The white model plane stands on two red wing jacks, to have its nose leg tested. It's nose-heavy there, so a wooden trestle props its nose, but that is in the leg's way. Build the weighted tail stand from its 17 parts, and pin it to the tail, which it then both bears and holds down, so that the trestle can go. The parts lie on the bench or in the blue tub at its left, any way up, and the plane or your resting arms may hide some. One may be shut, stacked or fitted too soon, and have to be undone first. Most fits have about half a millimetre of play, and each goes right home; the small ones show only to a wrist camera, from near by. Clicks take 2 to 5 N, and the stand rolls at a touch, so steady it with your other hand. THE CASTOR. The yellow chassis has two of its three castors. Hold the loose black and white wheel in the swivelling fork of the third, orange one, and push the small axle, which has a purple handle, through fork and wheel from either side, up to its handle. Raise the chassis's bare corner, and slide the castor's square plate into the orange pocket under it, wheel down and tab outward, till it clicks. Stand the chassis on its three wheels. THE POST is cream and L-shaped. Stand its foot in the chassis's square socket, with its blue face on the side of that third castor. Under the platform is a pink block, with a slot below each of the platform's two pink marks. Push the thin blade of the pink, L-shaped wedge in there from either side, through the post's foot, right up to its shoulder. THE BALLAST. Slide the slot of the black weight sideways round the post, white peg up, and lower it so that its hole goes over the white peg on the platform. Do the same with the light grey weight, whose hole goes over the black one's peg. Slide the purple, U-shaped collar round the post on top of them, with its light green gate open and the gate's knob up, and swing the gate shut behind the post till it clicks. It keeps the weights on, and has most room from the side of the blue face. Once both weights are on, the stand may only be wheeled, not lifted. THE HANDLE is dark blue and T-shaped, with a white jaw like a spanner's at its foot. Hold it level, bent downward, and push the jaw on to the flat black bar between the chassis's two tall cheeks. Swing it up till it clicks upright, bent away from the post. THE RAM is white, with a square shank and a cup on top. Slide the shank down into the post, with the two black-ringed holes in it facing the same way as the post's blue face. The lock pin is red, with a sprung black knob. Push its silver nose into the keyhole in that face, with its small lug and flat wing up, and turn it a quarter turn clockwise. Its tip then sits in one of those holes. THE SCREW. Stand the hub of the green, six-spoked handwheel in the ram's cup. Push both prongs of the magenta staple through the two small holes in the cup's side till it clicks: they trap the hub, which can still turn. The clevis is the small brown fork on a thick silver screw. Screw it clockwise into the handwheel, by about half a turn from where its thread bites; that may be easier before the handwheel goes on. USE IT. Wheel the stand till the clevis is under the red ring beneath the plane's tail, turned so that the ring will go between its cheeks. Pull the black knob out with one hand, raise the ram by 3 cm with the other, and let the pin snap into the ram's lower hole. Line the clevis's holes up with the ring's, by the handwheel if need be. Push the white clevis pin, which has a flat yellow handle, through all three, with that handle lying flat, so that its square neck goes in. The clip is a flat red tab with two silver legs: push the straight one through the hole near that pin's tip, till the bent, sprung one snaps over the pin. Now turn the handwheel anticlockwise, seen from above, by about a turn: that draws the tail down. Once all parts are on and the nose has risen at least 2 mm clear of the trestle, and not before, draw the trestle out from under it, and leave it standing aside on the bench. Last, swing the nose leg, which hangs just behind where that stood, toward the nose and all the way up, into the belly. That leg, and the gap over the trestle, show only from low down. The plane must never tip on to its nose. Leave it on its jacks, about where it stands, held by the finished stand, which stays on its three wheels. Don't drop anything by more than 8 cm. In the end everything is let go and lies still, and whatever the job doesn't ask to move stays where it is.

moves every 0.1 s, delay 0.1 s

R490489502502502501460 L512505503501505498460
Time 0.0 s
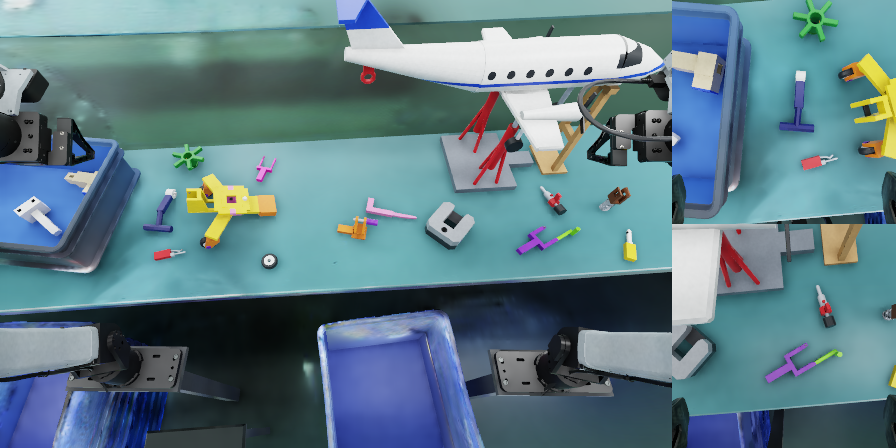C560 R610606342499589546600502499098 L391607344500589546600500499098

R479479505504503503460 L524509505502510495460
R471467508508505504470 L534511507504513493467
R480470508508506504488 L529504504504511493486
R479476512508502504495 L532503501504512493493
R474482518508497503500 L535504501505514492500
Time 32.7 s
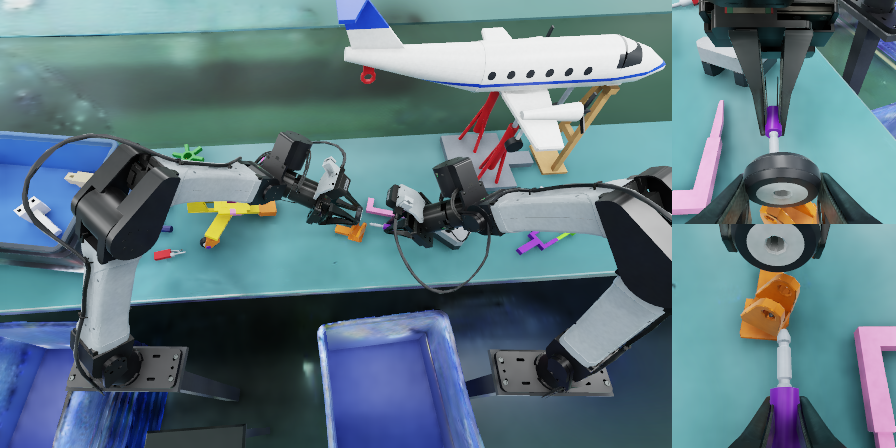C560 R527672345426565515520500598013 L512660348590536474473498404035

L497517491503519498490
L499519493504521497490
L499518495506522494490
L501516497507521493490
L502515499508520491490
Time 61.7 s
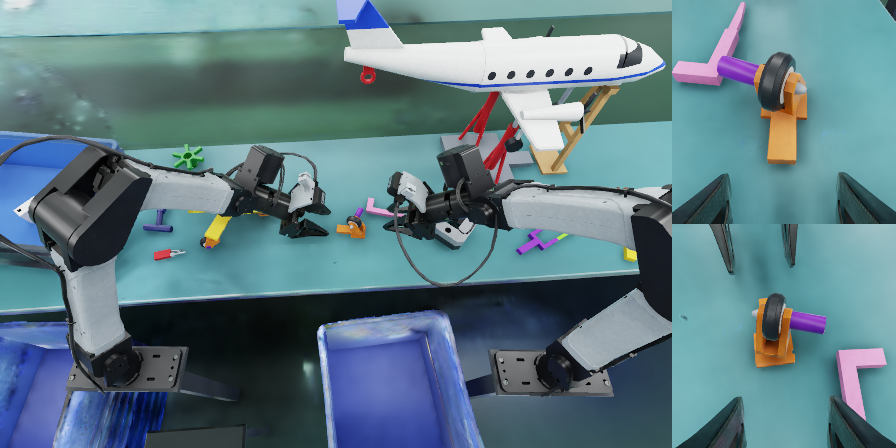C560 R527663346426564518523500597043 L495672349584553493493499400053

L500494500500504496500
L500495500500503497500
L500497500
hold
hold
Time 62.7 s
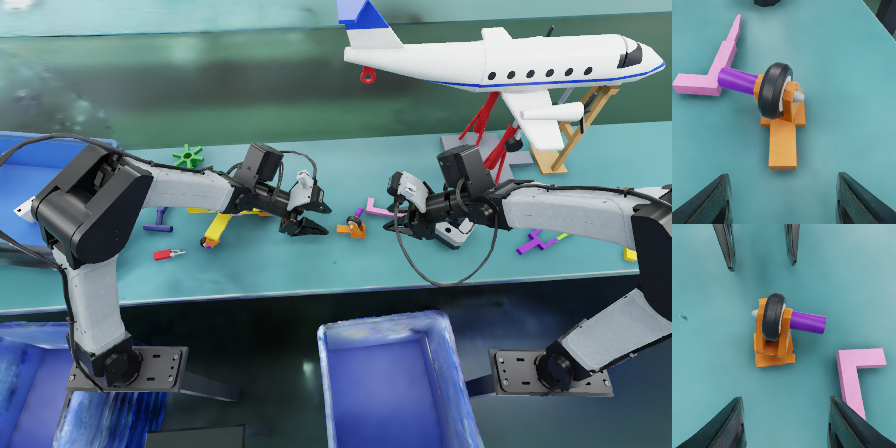C560 R527663346426564518523500597043 L496671350586550491489500401053

L516508496
L517506495
L516505496
L514506496
L512505497
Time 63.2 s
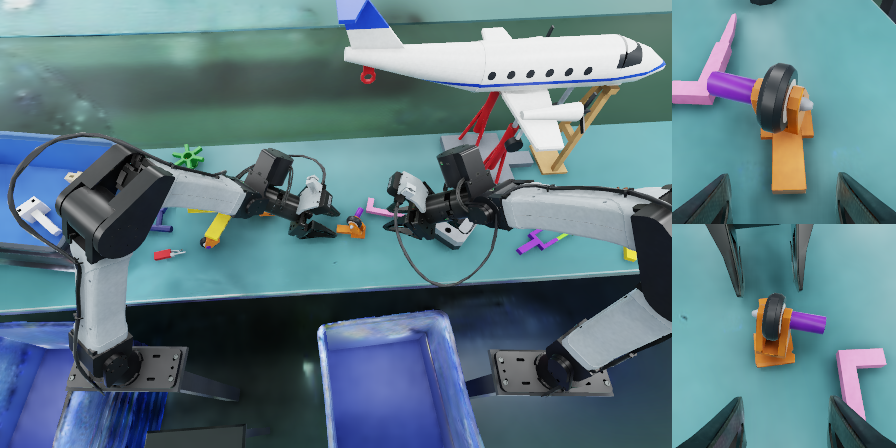C560 R527663346426564518523500597043 L501675349587549489487501401053

L512505497
L511505497
L510505498
L509505499
L508504499500498502500
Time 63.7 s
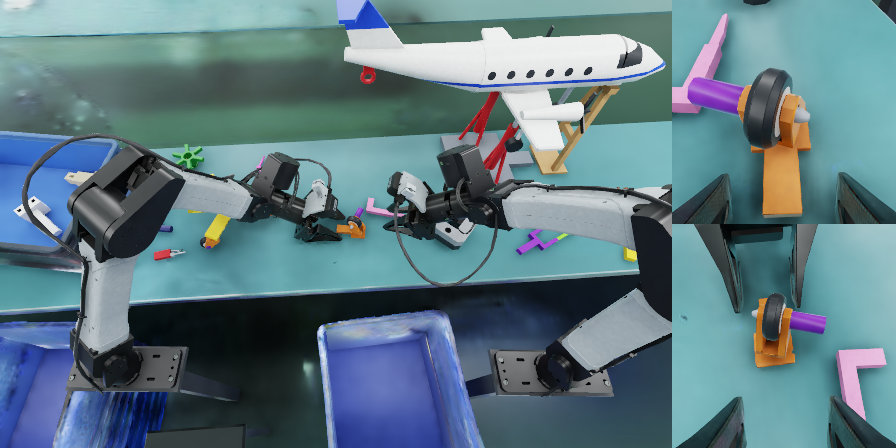C560 R527663346426564518523500597043 L503677348587548488486500401053

L507503499
L505502500
L504503500
L504503499
L503502499
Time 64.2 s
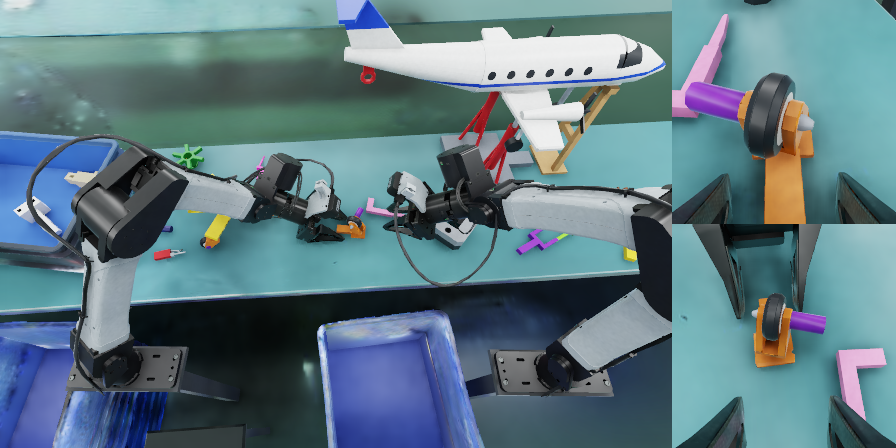C560 R527663346426564518523500597043 L505677348587548488486500401053

L502501500500499501483
L501501500500499501483
L500501500500500500492
hold
hold
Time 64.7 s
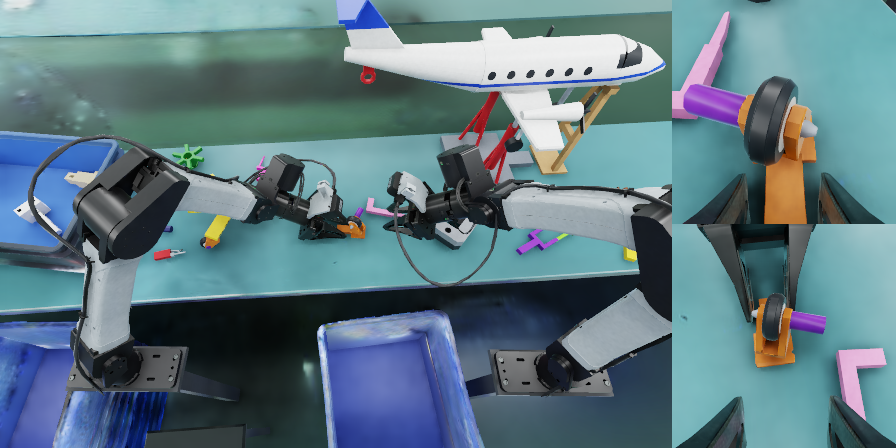C560 R527663346426564518523500597043 L505677348586549489487500401036

hold
L500501499500500500485
L500501499500500500485
L499501499500500500493
hold
hold
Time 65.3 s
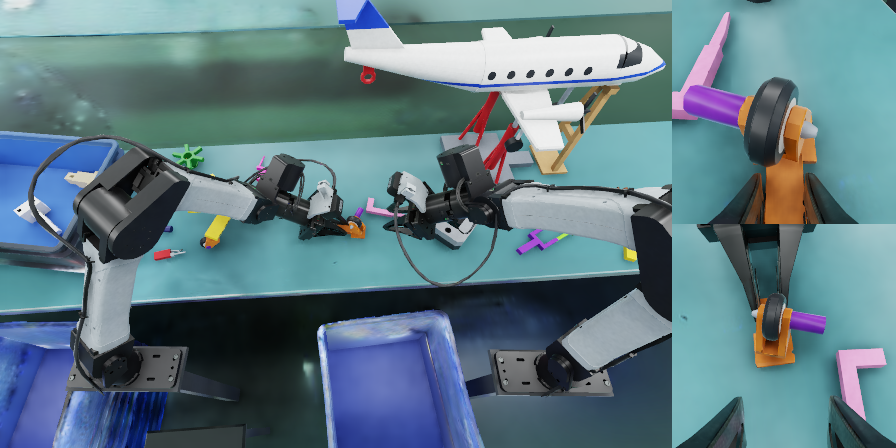C560 R527663346426564518523500597043 L505677348586549489487501401022

hold
L499501499500500500487
L499501499500500500487
L499502498499500501491
L499502499499500501492
L499501499499501500492
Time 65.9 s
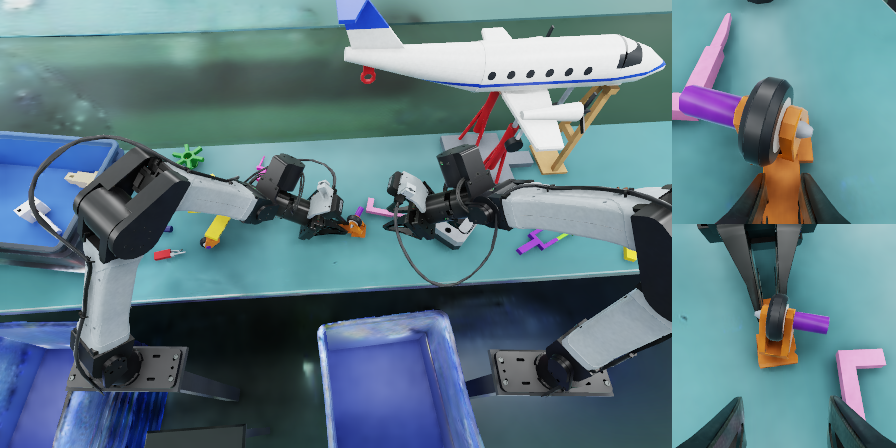C560 R527662346426564518523500597043 L506677348587549490488501401017

L499501499
L499501499
L499501499
hold
hold
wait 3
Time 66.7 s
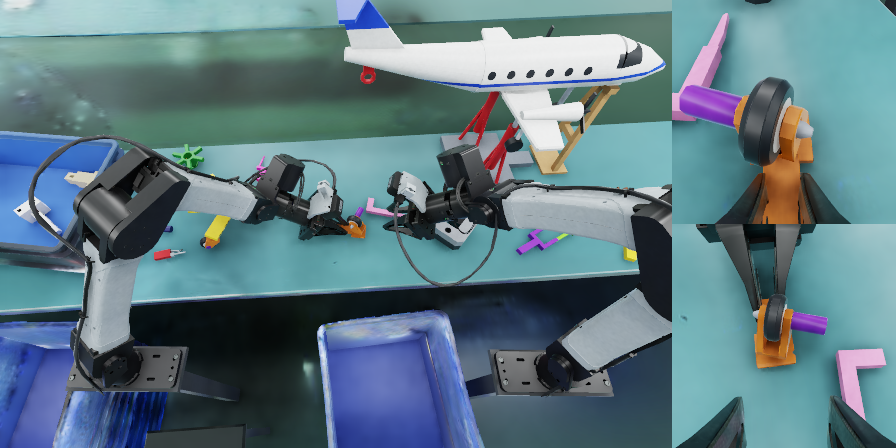C560 R527662346426564518523500597043 L506677348587549489487500401017

hold
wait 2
L500488500500497502490
L499475501499495503490
L500466493497487506490
L504458485498480508490
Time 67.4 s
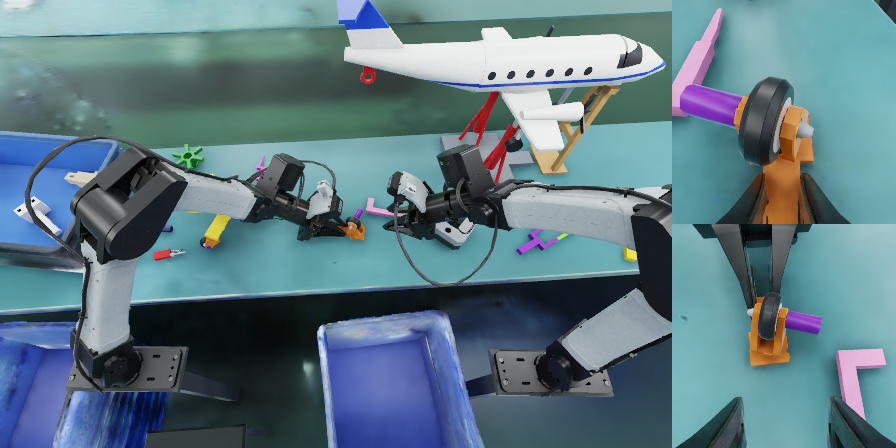C560 R527662346426564518523500597043 L504677346585551488488496401017

L505457478498476508490
L504456477498473506490
L498467487498471506490
L495477495497469507490
L494482504498468508490
